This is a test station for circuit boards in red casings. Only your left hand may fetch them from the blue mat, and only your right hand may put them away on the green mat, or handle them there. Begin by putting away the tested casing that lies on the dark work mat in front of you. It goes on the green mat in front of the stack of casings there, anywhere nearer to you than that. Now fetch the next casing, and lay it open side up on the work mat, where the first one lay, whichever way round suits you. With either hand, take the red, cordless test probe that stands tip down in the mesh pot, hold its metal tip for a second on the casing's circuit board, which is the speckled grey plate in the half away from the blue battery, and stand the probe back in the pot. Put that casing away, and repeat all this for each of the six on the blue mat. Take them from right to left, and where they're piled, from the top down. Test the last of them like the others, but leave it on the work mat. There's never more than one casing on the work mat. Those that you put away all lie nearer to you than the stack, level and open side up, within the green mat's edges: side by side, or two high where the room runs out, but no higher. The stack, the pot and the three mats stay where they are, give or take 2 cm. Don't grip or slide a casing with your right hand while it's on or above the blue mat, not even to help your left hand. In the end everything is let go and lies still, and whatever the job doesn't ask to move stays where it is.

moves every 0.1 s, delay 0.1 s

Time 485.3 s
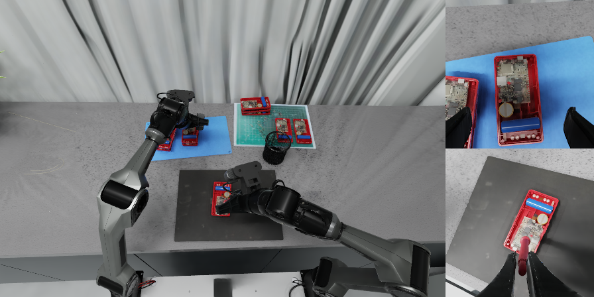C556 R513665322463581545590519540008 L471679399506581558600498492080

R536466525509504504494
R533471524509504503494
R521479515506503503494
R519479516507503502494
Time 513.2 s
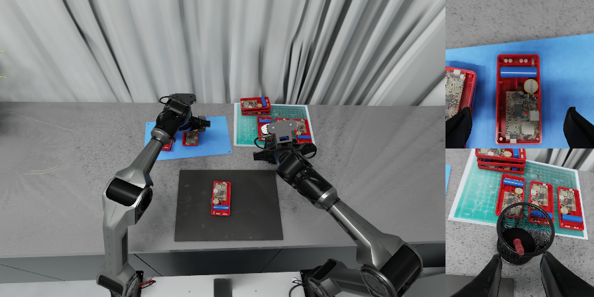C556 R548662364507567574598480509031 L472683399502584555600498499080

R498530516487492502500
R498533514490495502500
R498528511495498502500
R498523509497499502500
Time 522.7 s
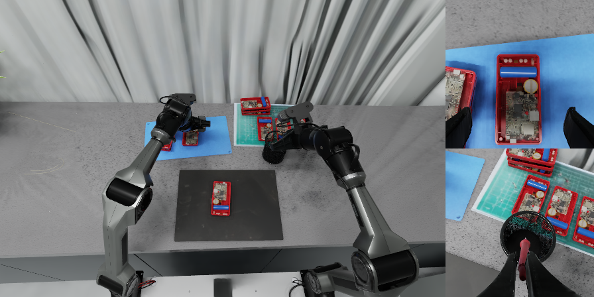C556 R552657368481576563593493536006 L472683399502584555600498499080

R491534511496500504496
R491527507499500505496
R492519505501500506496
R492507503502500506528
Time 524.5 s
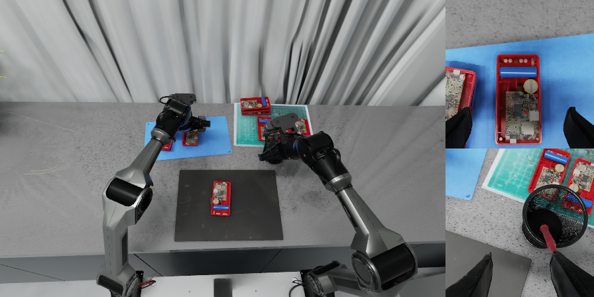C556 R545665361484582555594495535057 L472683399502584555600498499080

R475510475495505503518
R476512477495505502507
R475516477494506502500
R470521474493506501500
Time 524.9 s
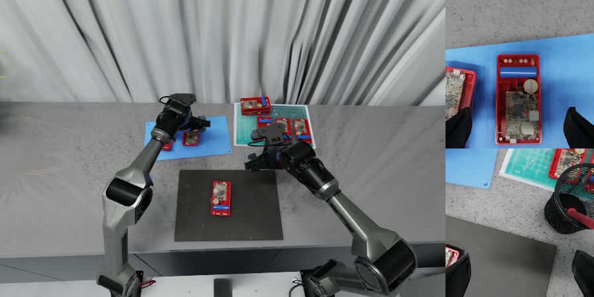C556 R536668354486584552595497530085 L472683399502584555600498499080

R477519479493505500500
R477519479493506500500
R475520478493507500500
R471521475493507500500
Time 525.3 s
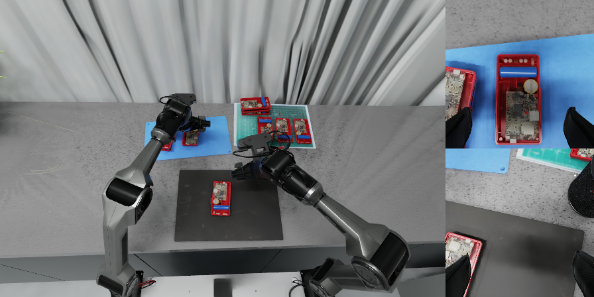C556 R526674347489587548597499525085 L472683399502584555600498499080

R469521474493507501500
R470519475494507501500
R472516477494507501500
R481511483496506500500
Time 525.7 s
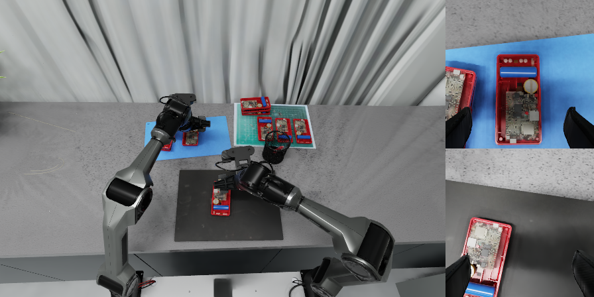C556 R515681340491589544598501519085 L472683399502584555600498499080

R486509485496505500500
R490508487497504500500
R491508488497504499500
R492507489498503499500
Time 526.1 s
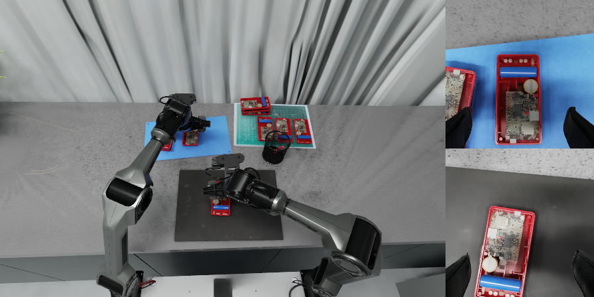C556 R509685336492591541599502515085 L472683399502584555600498499080

R494505490498503499500
R497503492498502499500
R498502493
R499502494
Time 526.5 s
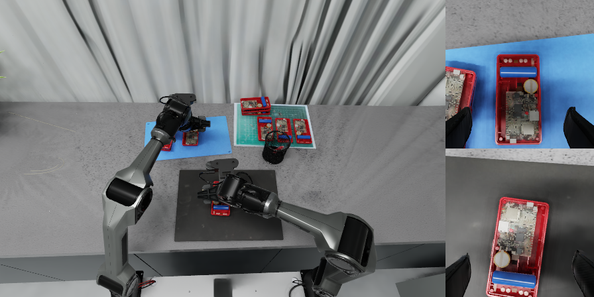C556 R505687334492591540599502513085 L472683399502584555600498499080

R499502494499502500500
R499502494
R500500495
R502499496
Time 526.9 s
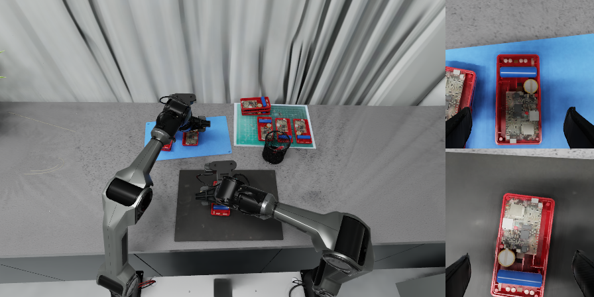C556 R503689333493591540599503512085 L472683399502584555600498499080

R504499497
R504499497
R504499497
R504499497
R505498497
R505498497
R505498497
R505498497
R505498497
R504499498
R504499498
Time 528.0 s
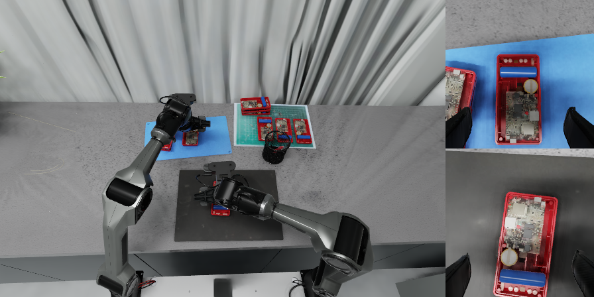C556 R503689332493591540599503511085 L472683399502584555600498499080

R504499498
R503498498
R503499498
R504502505502503499500 L501507507500500501491
R504506512506506498500 L501514513501499501491
R505511516508510497500 L501527516500499502494
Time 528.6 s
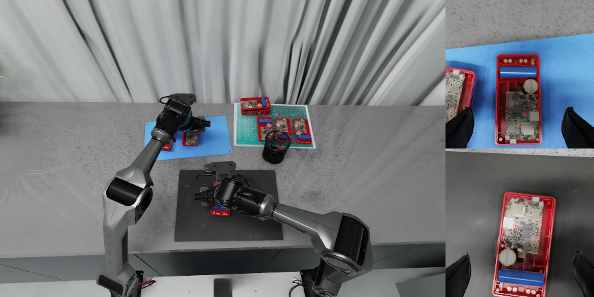C556 R504689333494591541599502510085 L472684399502584554600498499074

R504517517510512496500 L500536517500498503500
R503517513508511496500 L499532513500498503500
R502521509505507497500 L498529508
R502525506503504498500 L498526504
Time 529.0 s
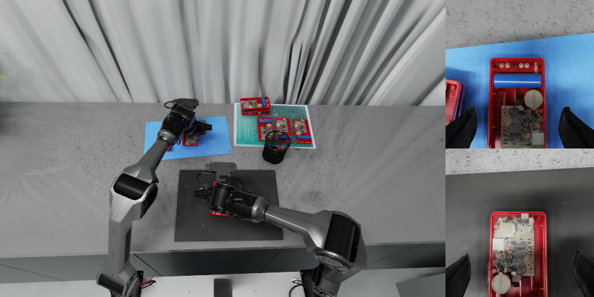C556 R505694338502587550600499497085 L472696403499584554600501500071

R502525504 L499519503
R503522502 L499515502
R503513502501500498464 L499508502
R503507502500500498464 L498504501
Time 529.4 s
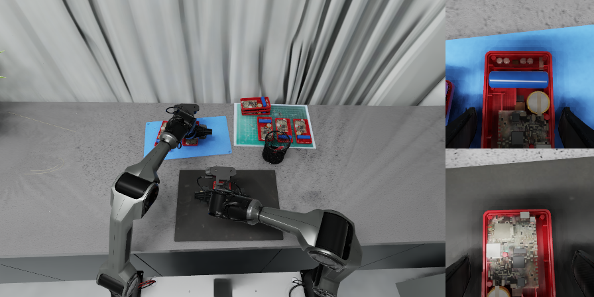C556 R505700338503586551600499496078 L472701404499584554600501501071

R503503502500500498478 L498501501
R504503501500500498490
R504503501500500498490
R504503501500500498490
R503490506
R503476512501501498490
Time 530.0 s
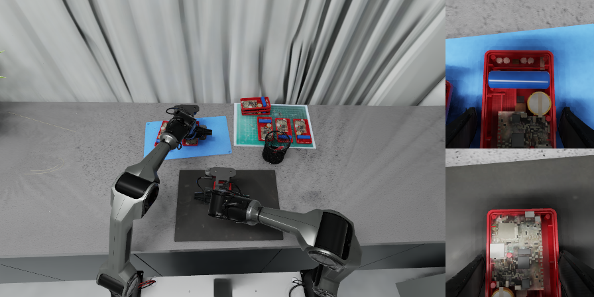C556 R504700338502586551600500496060 L472702404499584554600501501071

R510469521502502498490
R520468528502504498490
R526472530502504497490
R530473530502503497490
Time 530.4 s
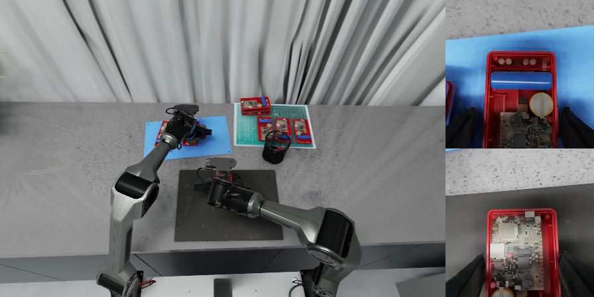C556 R505693344504585552600499495060 L472702404498584554600502501071

R533472529503502497490
R535472529503502497490
R535471529503501497490
R534470529503500497490
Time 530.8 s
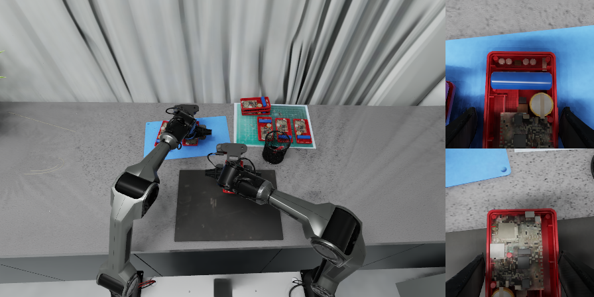C556 R515687354508584553600495492060 L472702404498584554600502501071

R532470529503500497490
R527471533502498497490
R522474537501497497490
R518477539501496497490
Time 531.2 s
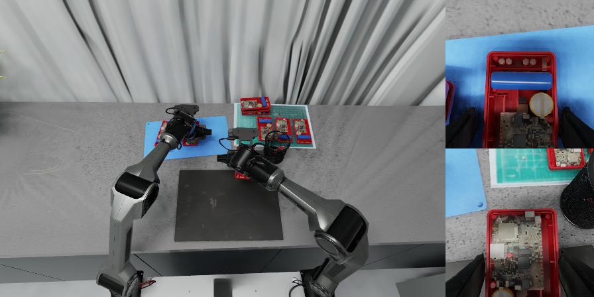C556 R524680363511583555599492493060 L472702404498584554600502501071

R512484542501496498490
R507488544501496499490
R503488545502495501490
R501490546502495502490
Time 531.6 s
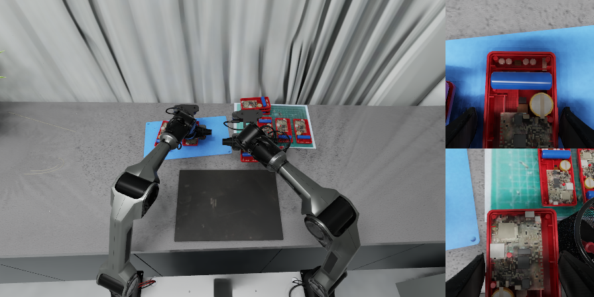C556 R527676379510583555599490497060 L472702404498584554600502501071

R500492546503496503490
R500493545504496504490
R500495545504497505490
R500496545505497507490
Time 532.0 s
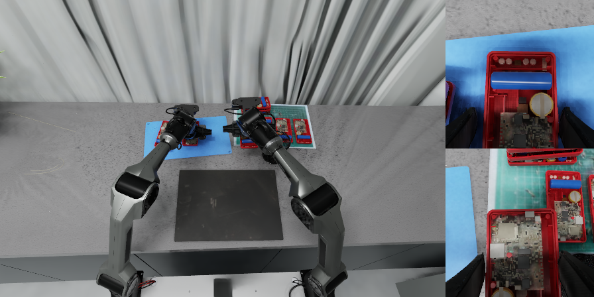C556 R527678391508583555600491501060 L472702404498584554600502501071

R499495543505498507490
R496500539506499509490
R493504537507501511490
R491503532507501512490
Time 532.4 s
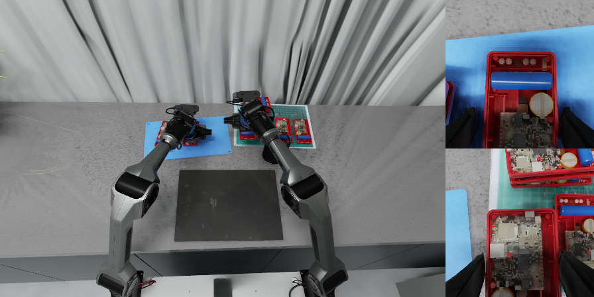C556 R527685404504584554600495501060 L472702404498584554600502501071

R496505527506502511490
R502506521504503509490
R503501515504503507490
R501496511504502506490
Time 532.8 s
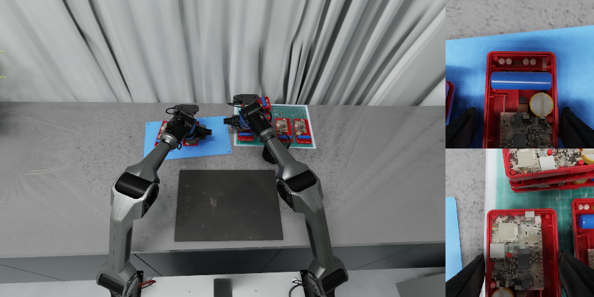C556 R527696410502585552600499498060 L472702404498584554600502501071

R498490506504501505514
R497487504504500505513
R498479503504500505509
R498474503504500505500
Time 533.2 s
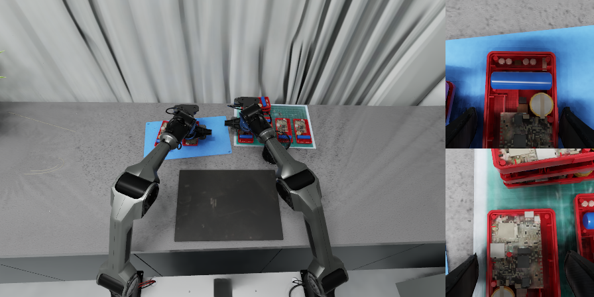C556 R527700411502586551600499497071 L472702404498584554600502501071

R497459500507499505500
R496445497509497506500
R495438496511496506500
R497435485509496503500
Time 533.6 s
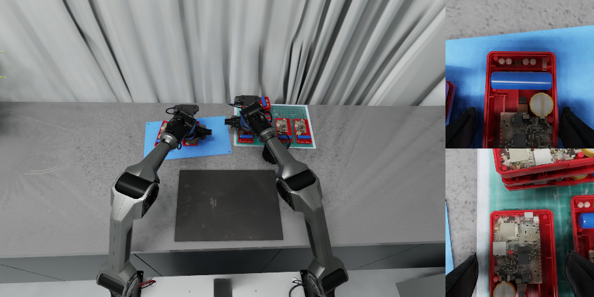C556 R527696410501586552600500497072 L472702404498584554600502501071

R499439475507496500500
R501448472505496498500
R502452469507497499500
R504454467509497501500
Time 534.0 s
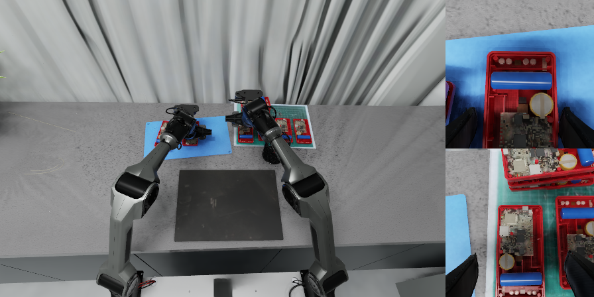C556 R528684403502584554600498500072 L472702404498584554600502501071

R505457468510498503500
R507457470512499505460
R508458469513499505460
R509461470513498505474
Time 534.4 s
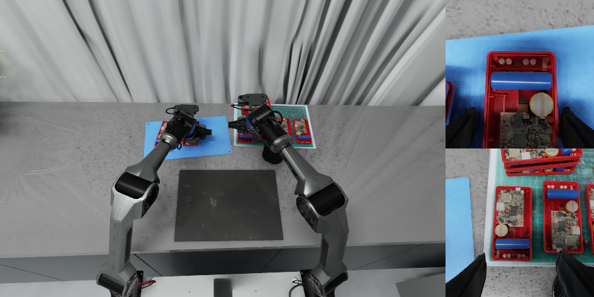C556 R530675391502582557600496502048 L472702404498584554600502501071

R513464470512498505493
R516468470511498504500
R517471472511499504500
R519475473510498503500
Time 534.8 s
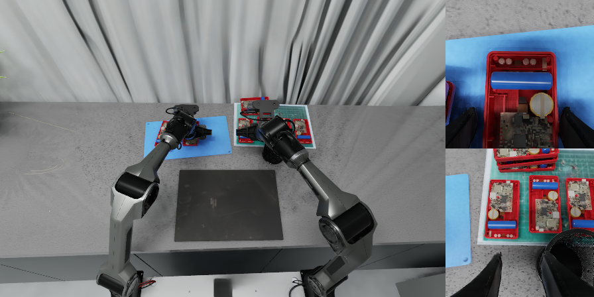C556 R536668380501577563600497502031 L472702404498584554600502501071

R521479475509498503500
R521482477509498502500
R517486485508499502500
R515489490507499502500
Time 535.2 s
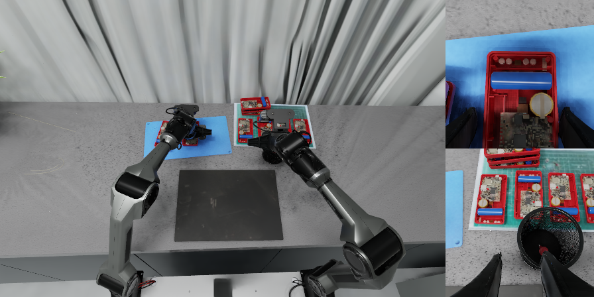C556 R544663370500574567600498502031 L472702404498584554600502501071

R513492493506498502500
R511494494506498502500
R508494496505498502500
R505495498505498502500
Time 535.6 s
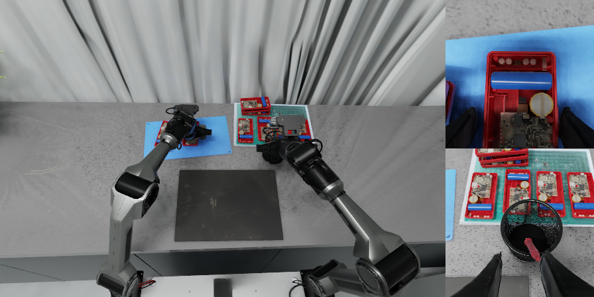C556 R549662365500572570600498502031 L472702404498584554600502501071

R503495500504498502500
R502498502504498502500
R501500503504498502500
R501501504505498503500
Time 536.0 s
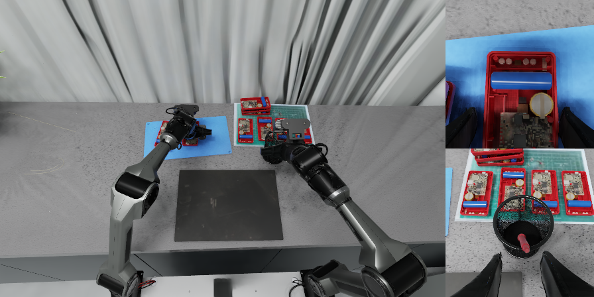C556 R552663363500571570600497502031 L472702404498584554600502501071

R499500505504498503500
R498498506504498502500
R496496506504498502500
R496496506504499503500
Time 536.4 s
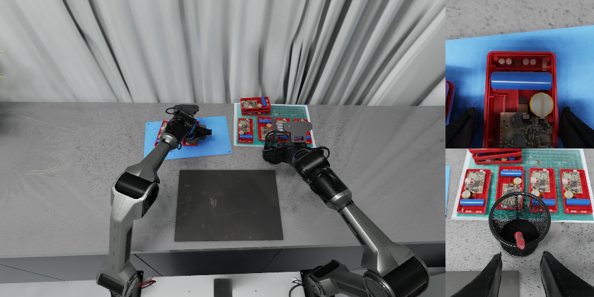C556 R553664362500570571600498503031 L472702404498584554600502501071

R495495507504499503500
R495495507503499502500
R496495507503498502500
R496495507503498502500
R496495507503499502500
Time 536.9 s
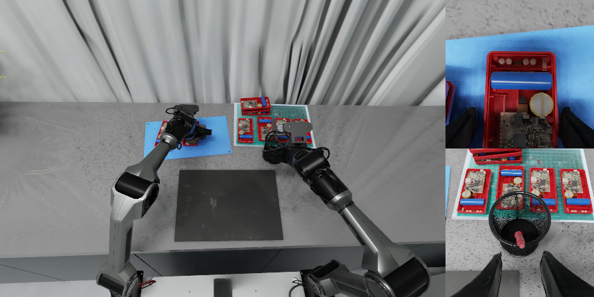C556 R553664362500570571600498503031 L472702404498584554600502501071

R495495507503499503500
R495495507503499503500
R495495507503499502500
R495495507503499502500
R495495507503499503500
R495495507503499503500 L500500500500500500478
R495495507503499502500 L500500500500500500478
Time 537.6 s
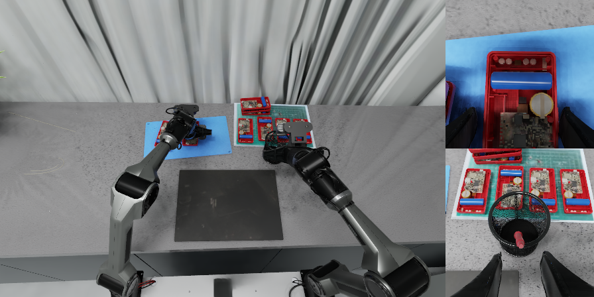C556 R553664362500570571600497503031 L472702404498584554600502501066

R495495507503499502500 L500500500500500500488
R495495507503499503500 L500500500500500500490
R495495507503499503500 L500500500500500500490
R495495507503499502500 L500500500500500500490
R495495507503499502500 L503483497501501499490
R495495507503499502500 L506466494502501499490
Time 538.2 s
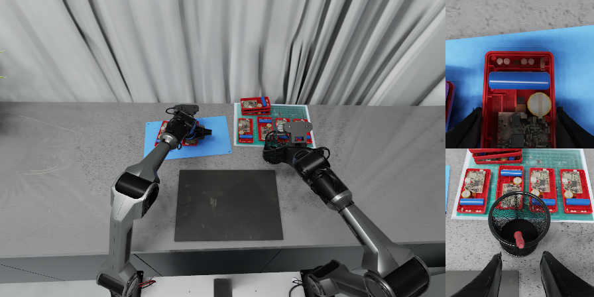C556 R553664362500570571600497503031 L472702404498584554600502501060

R495495507503499503500 L512467481
R495495507503499502500 L518470470503501499490
R495495507503499502500 L520479463
R495495507503499502500 L519489461
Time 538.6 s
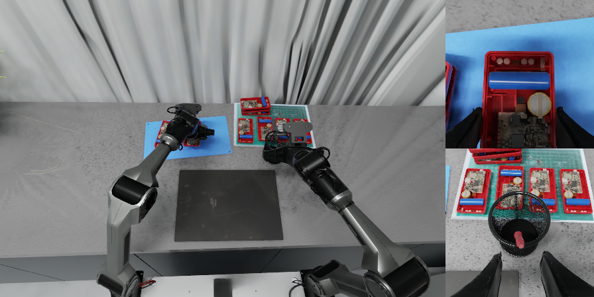C556 R553664362500570571600497503031 L475695397498584554600502501060

R495495507503499502500 L518493462501500500490
R495495507503499502500 L519493463
R495495507503499502500 L513493476
R495495507503499502500 L512495475
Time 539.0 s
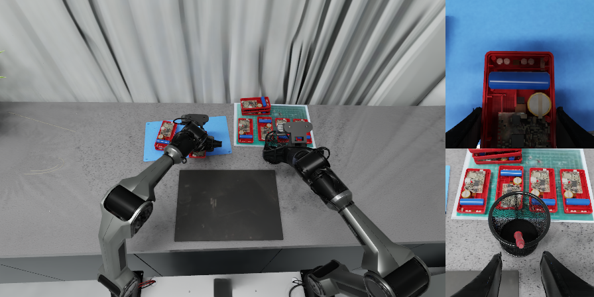C556 R553664362500570571600497503031 L482693384498584554600503500060

R495495506503499502500 L512498471501499500490
R496496506503499502500 L515500464
R497498504 L512500473500499501490
R498499503 L510501473
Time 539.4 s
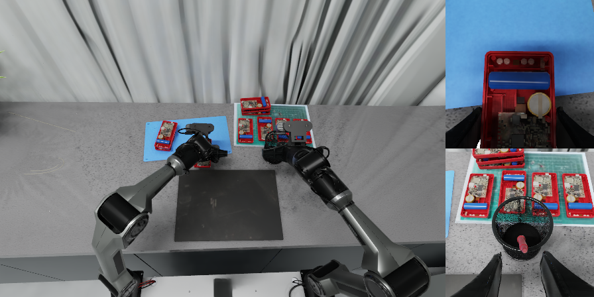C556 R552663363498569573600499504031 L487692374498584554600502501060

R499500502 L509502469500499503490
R499500502 L510504461499499504490
R499500502 L506504471499499504490
R500501502 L506505472499498504490
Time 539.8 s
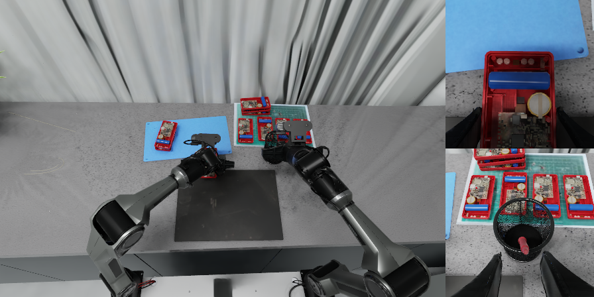C556 R552663363498568573600499504031 L492692362498584554600502501060

R500501502 L507505469500498504490
L510506462500498504490
L505506473500499504490
L504508473500498505490
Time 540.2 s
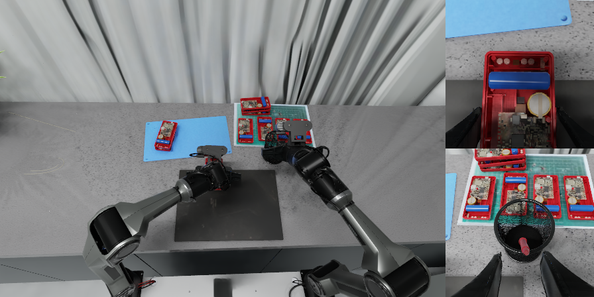C556 R552663363497568573600499504031 L497692353498584554600502501060

L505509471500498505490
L507511464501498506490
L508520466501499506490
L507529471501499506490
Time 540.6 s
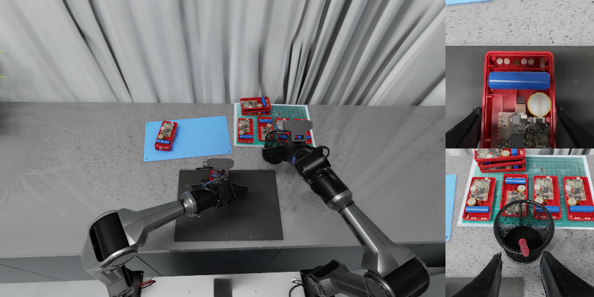C556 R552662364497568574600500504031 L502694342497584554600502501060

L501526483500499506490
L497525494500499506490
L493524500500499506490
L491522501500499507522
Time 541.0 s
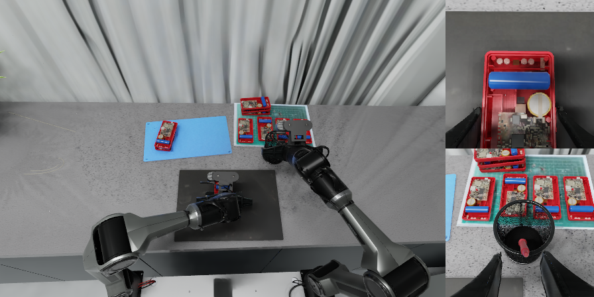C556 R552663364498568574600500504031 L505699335498584554600502502060

L490518500499499507522
L491510500499499507514
L491505500500499508500
L487491503499498507500
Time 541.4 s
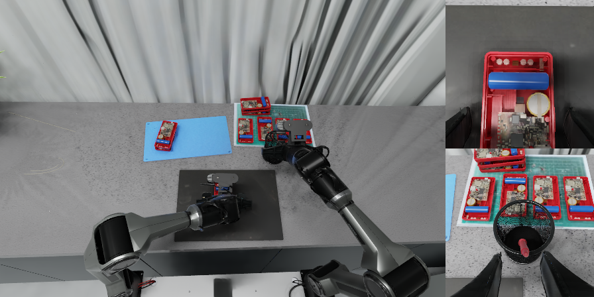C556 R552663364498568574600500504031 L505701335498584554600502502080

L485477507499498505500
L476477517498500505500
L468482526498501505500
L465491530498502505500
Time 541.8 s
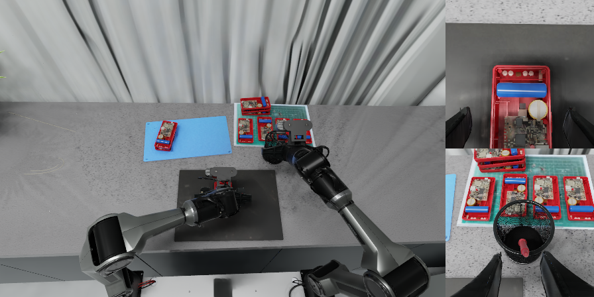C556 R552663364498568574600500504031 L502694338499584554600500501080

L465494531499503505500
L467495531499504503500
L469496532499504503500
L469497532498504502500
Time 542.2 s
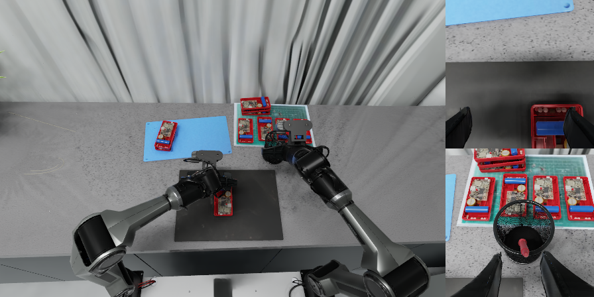C556 R552663364498568574600500504031 L492689349500584554600501499080

L469497533498505502500
L471494534499505501500
L481497524500504501500
L481498524500504501500
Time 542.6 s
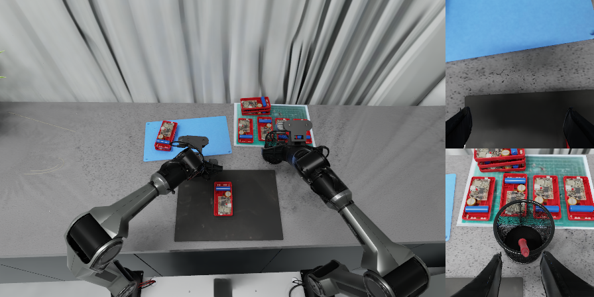C556 R552663364498568573600500504031 L482686359502585553600501495080

L479500527499504500500
L475499534499505500500
L483502526499504500500
L483503525498504500500
